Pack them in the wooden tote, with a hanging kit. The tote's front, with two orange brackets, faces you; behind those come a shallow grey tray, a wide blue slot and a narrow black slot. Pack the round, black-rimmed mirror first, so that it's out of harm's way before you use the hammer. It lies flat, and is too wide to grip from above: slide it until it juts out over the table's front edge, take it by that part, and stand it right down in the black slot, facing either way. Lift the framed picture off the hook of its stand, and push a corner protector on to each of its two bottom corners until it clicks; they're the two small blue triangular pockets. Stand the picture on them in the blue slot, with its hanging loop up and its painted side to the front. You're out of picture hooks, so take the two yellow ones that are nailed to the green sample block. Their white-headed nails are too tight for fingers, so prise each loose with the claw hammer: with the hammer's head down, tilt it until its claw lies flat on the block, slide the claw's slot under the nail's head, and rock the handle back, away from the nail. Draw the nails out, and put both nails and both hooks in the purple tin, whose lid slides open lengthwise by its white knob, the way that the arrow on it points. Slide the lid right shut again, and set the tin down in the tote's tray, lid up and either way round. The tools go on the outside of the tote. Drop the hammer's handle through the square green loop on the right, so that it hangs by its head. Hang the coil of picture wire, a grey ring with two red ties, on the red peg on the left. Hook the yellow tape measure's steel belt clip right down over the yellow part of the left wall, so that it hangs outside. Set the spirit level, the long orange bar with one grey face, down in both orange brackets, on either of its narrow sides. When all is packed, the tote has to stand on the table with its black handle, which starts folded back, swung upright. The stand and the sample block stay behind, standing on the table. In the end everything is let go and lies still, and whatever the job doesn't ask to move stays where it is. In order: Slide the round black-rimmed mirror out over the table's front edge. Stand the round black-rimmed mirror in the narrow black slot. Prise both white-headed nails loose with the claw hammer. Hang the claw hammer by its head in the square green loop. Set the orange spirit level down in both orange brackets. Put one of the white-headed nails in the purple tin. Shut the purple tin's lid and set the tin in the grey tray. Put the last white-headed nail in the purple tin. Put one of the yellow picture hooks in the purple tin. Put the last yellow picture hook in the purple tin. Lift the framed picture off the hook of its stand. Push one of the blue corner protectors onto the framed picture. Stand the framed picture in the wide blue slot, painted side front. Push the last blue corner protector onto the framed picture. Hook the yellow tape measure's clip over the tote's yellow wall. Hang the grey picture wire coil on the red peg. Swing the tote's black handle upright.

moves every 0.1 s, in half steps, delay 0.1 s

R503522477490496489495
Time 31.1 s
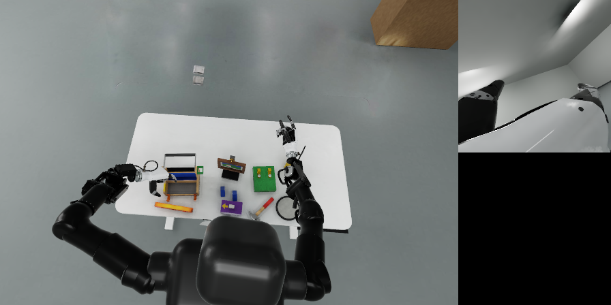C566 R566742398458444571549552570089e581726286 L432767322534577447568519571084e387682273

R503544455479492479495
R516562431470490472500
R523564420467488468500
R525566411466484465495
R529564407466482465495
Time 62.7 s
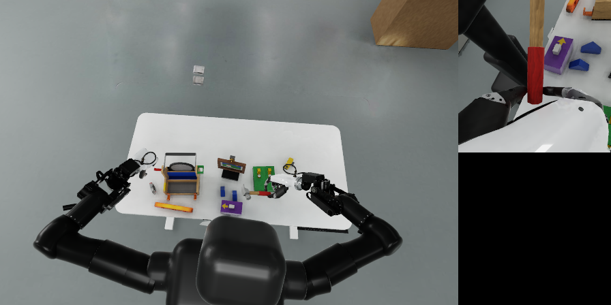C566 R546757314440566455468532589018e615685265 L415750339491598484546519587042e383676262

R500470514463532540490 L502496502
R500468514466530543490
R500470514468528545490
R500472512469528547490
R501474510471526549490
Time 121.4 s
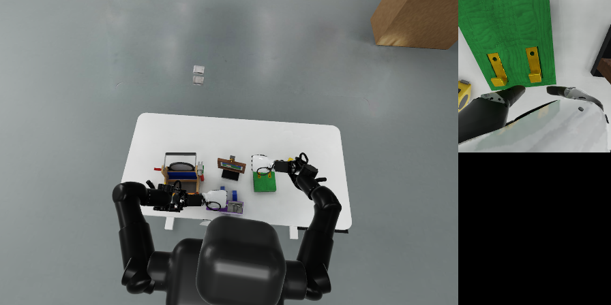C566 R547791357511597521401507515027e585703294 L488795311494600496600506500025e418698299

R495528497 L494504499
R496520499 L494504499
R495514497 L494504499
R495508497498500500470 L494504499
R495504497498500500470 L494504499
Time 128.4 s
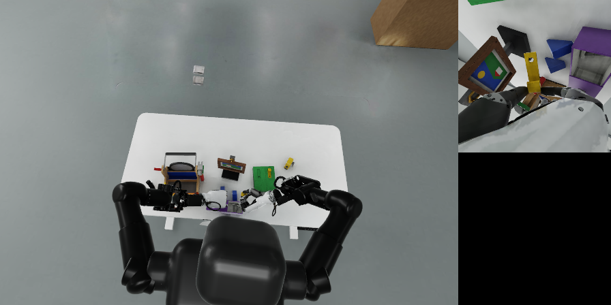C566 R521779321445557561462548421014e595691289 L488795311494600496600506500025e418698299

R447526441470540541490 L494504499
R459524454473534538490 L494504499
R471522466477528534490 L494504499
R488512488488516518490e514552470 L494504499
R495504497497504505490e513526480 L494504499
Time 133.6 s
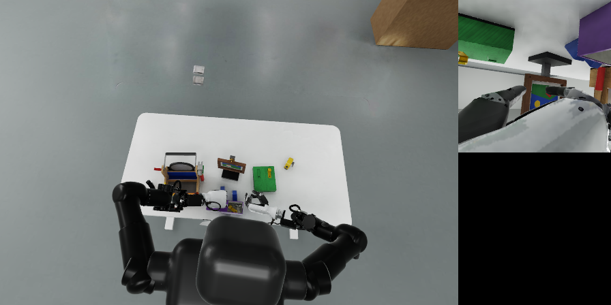C566 R536788326474542587406510467025e609719265 L488795311494600496600506500025e418698299

R589496582483540507500e511512466 L494504499
R586504578473546506500 L494504499
R578510577464546503500 L494504499
R553510569462538500500 L494504499
R545524556454540501500e416630450 L494504499
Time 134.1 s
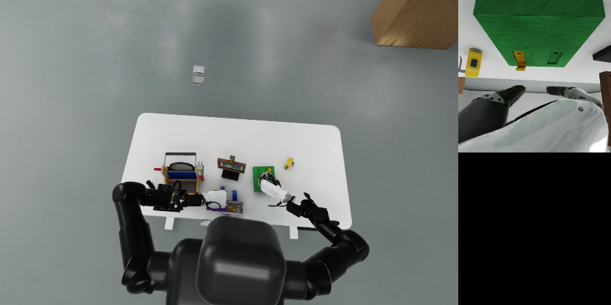C566 R555787346504558581400504502027e608723260 L488795311494600496600506500025e418698299

R532534538452538501500e402614480 L494504499
R520540525451536499500e405582514 L494504499
R501526510470522502500e440542519 L494504499
R482502505493504505500 L494504499
L494504499
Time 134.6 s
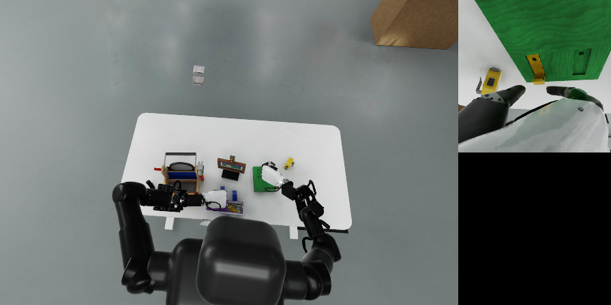C566 R560792353522579557403510523027e593741257 L488795311494600496600506500025e418698299

L494504499
L494504499
L494504499
L494504499
L494502499
L494504499
L494504501
L494504499
L494504499
L494504499
R501510508 L494504499
R500522516 L494504499
R498524516 L494502499
R496520511e471514508 L494504499
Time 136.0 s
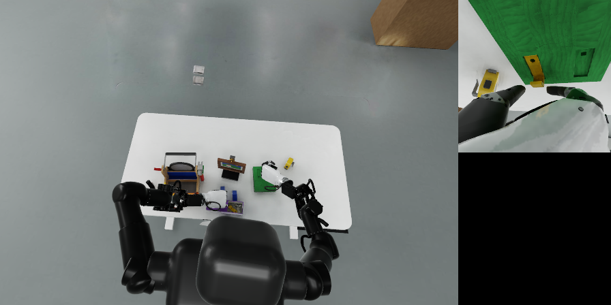C566 R561795355522579557403510523027e592741259 L488795311494600496600506500025e418698299

R497514508e472516502 L494504501
R494512503 L496504499
R498508498500500500470 L496504499
R500502500500500500470 L496504501
R500500500500500500489 L496504501
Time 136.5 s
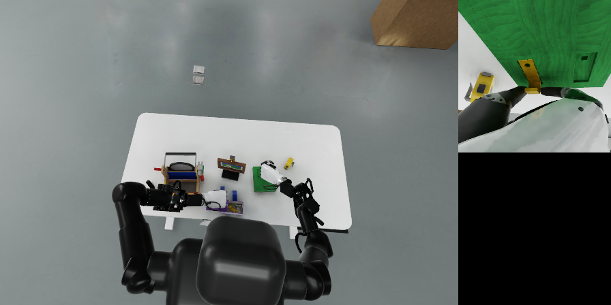C566 R560797357521579557403510523014e588743260 L488795311494600496600506500025e418698299

R502500500500500500489 L496504499
R500500500500500500489 L496504499
L496504501
L496502501
L496502499
L496504499
L496504501
L496504501
L496502499
L496502499
L496504501
L496504501
L496502499
L496502499
L496504501
R500490500 L496504501
R500480500 L496502499
R500472500 L496502499
R504472499 L496504501
R498472488519502503490 L496504501
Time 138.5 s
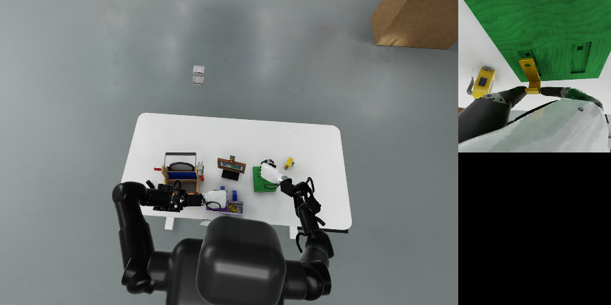C566 R560793357521579557403509523014e589743258 L488795311494600496600506500025e418698299

R493472477535504507490 L496502499
R470488434539494504490e494530392 L496502499
R452496408540486500490e495522382 L496504501
R436506396533478501490 L496504501
R432508397524470496490 L496502499
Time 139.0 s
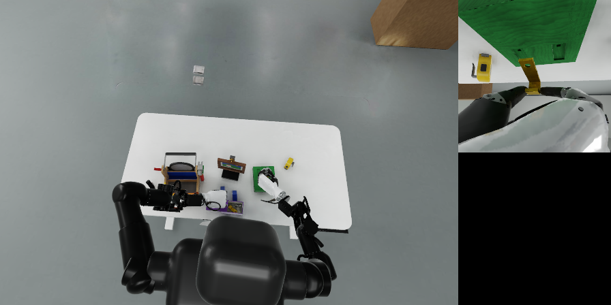C566 R553787345516556581402500519014e590747240 L488795311494600496600506500025e418698299

R433504403519466493490 L496502499
R428502408515464494490e536474472 L496504501
R425500414513460494490e542472496 L496504501
R425498420513456492490 L496502499
R421494429511454492490 L496502499
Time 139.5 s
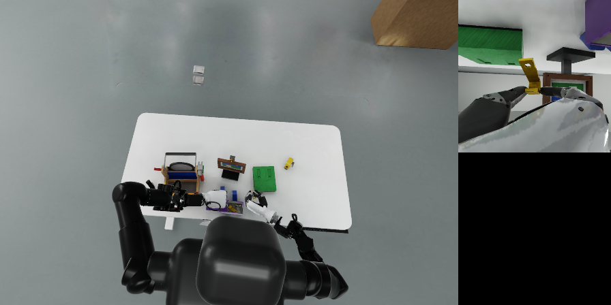C566 R534787323489541591401504486014e595743231 L488795311494600496600506500025e418698299

R415490434509450495490 L496504501
R419500447508448497490e523484571 L496504501
R427514460507448495490e516484595 L496502499
R466512487505470495490 L496502499
R492502503502492498490 L496504501
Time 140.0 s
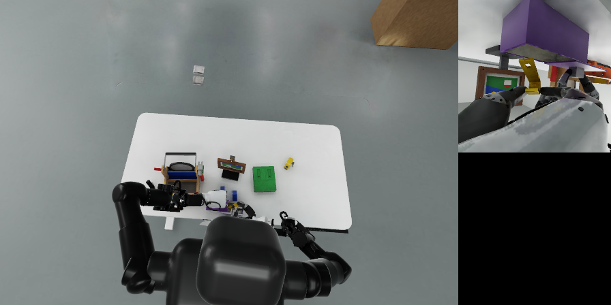C566 R515788311454536581416511447014e599740242 L488795311494600496600506500025e418698299

L496504501
R497500496 L496502499
R497498496 L496502499
L496504501
L496504501
